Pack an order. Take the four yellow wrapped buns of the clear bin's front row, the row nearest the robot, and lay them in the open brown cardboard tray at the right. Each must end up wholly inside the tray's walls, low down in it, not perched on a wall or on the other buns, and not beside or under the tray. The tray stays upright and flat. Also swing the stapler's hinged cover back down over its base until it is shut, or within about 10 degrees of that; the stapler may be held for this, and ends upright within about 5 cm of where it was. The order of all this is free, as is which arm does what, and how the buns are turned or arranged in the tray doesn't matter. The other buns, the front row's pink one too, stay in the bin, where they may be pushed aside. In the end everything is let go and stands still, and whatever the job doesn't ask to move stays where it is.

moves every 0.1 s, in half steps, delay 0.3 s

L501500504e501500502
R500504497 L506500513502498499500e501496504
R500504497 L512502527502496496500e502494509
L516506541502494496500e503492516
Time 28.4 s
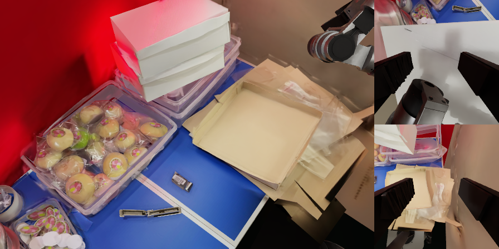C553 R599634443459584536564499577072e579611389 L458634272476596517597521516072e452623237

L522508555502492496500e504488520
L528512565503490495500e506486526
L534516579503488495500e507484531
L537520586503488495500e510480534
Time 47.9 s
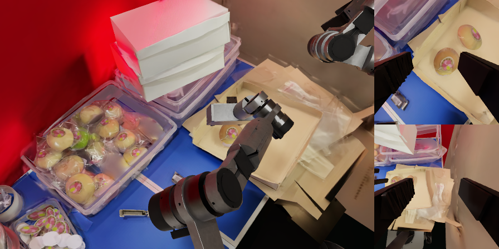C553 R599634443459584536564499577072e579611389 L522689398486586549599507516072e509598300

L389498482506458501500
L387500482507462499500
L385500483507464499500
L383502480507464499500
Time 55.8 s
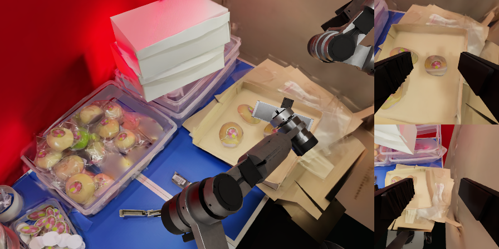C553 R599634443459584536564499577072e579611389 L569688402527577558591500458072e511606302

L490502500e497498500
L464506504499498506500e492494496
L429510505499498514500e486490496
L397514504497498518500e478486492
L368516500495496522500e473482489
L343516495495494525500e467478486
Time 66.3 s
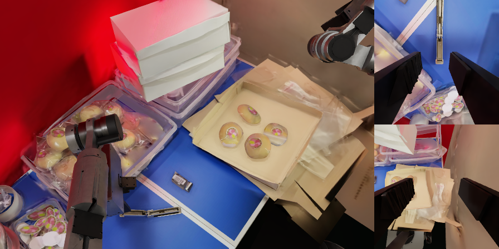C553 R599634443459584536564499577072e579611389 L457695336513599503519501402043e468598271

hold
hold
hold
L503512500499500498495
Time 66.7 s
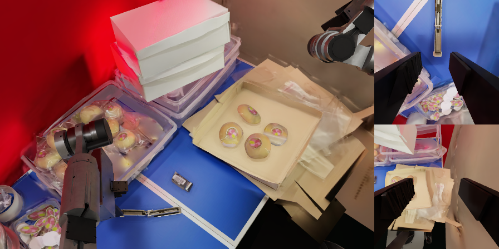C553 R599634443459584536564499577072e579611389 L455696336513599503519501402043e467600270

L504528499499502498495
L506550498500502500493
L509568495500502500493
L507554496498502501493
L506536498498502501493
L503518497500500500493
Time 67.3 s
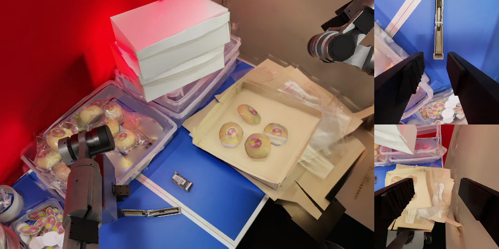C553 R599634443459584536564499577072e579611389 L456705336514599504518501402033e467603271

L500504497500500500493
L500500500500500500493
L500500500500500500493
L500500500500500500493
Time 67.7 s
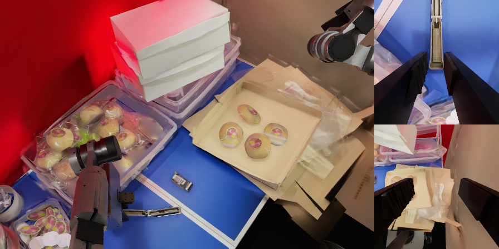C553 R599634443459584536564499577072e579611389 L457710335513599503517500401022e467606272

L500500500500500500493
L500500500500500500494
L500500500500500500495
L501496502498500507495
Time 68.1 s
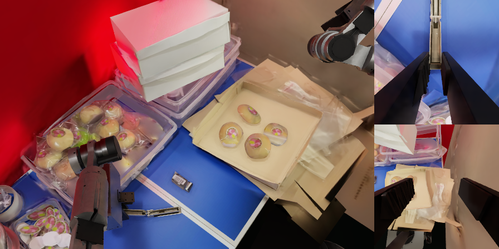C553 R599634443459584536564499577072e579611389 L457710335513599503517500401015e467606272

L504492502497500513506
L508484501496502529500
L510476502493500542500
L515468503491502552500
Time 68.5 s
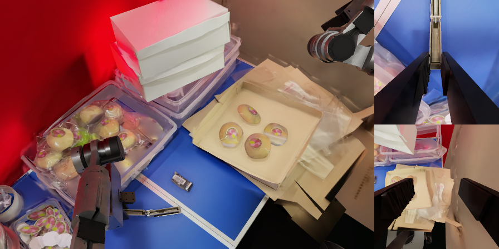C553 R599634443459584536564499577072e579611389 L457709335509600502518500402015e470602274

L519468505490502557500
L524470507490504557500
L526476507490504557500
L529480507487502557500
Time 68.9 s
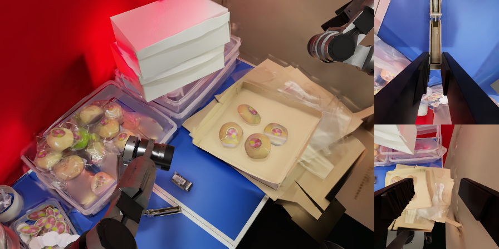C553 R599634443459584536564499577072e579611389 L460705336477597496519501402016e481592281

L533482509487502557500
L535490508491504552500
L534496506493504548500
L524498504494502534500
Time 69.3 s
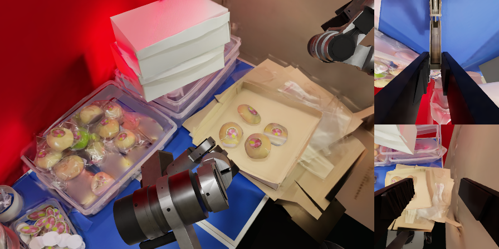C553 R599634443459584536564499577072e579611389 L466700336434574488518500402015e511591298

L515502503494502518500e512546511
L507502502498500507500e487524503
L502506499
hold
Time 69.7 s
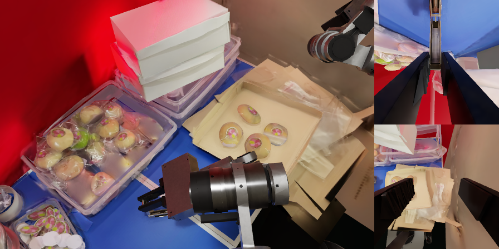C553 R599634443459584536564499577072e579611389 L471698337416553486517500401015e528601304

hold
hold
L500494500501500494514
L500490500501500489514
L496476498504500476500
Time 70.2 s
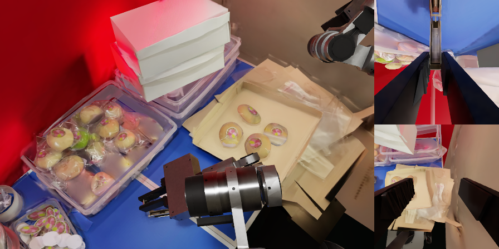C553 R599634443459584536564499577072e579611389 L471698337416553486517500401015e526602304

L492462499508500465500e409418459
L487462500510500458500e389422444
L483472498510498453500
L478486495509498448500
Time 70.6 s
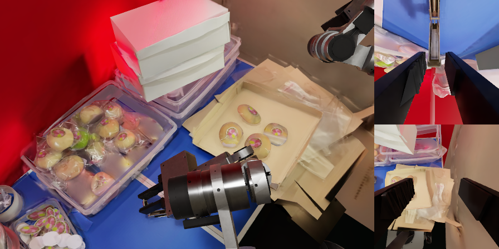C553 R599634443459584536564499577072e579611389 L470695337427567487517500401029e515593299

L478500495510498443500
L475504495509498445500
L476504496510496450500
L483510496507496461477
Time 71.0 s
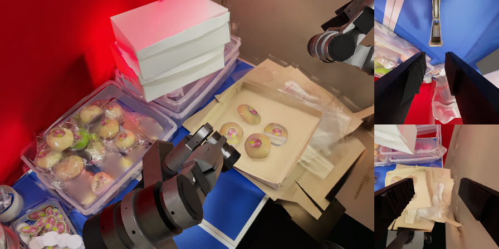C553 R599634443459584536564499577072e579611389 L467692336459591492516499401029e492584285

L487514497505498472477
L500528500504500486500
L508540501
L534526503
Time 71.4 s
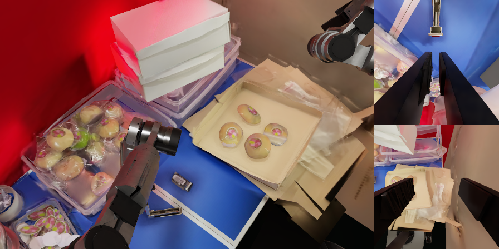C553 R599634443459584536564499577072e579611389 L464694336488599498517500401004e476588275

L553508508
L559512511
L557522510
L553534508
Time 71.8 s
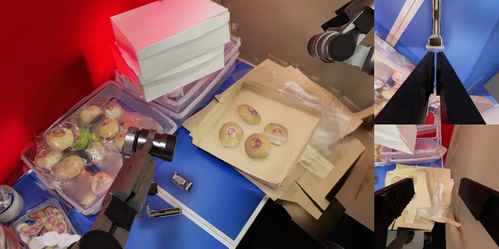C553 R599634443459584536564499577072e579611389 L469700337490599498518500402003e475591276

L546542506
L533540502
L518532500
L511524501
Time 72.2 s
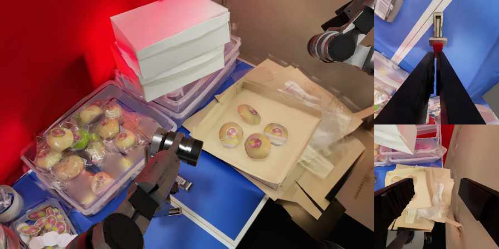C553 R599634443459584536564499577072e579611389 L481705340490599499518501402003e480592281

L507520499
L503508500
hold
hold
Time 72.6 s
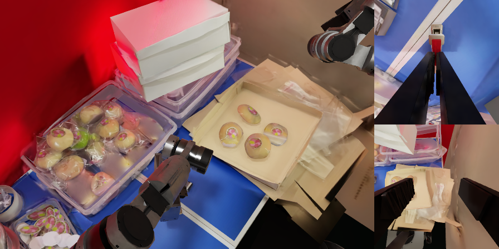C553 R599634443459584536564499577072e579611389 L484711340490599499517501401003e482594284

hold
L500492500
L499482498
L500456500
L498436501
L498430504500500500537
L500430503500500500537
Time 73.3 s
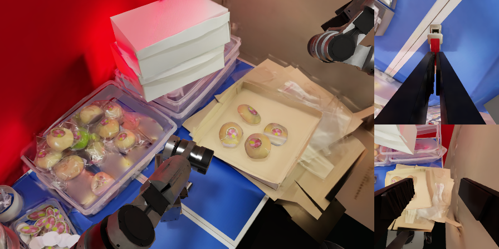C553 R599634443459584536564499577072e579611389 L484707339489599498517500402003e482592283

L501450504502500499512
L500470503
L501486502
L501496502
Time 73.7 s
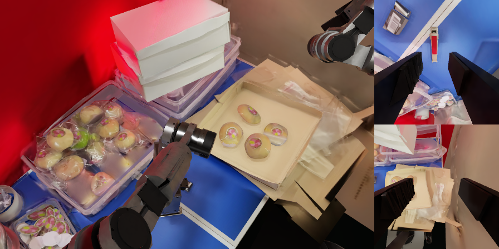C553 R599634443459584536564499577072e579611389 L485694340490599498517500401040e482587280

hold
hold
hold
hold
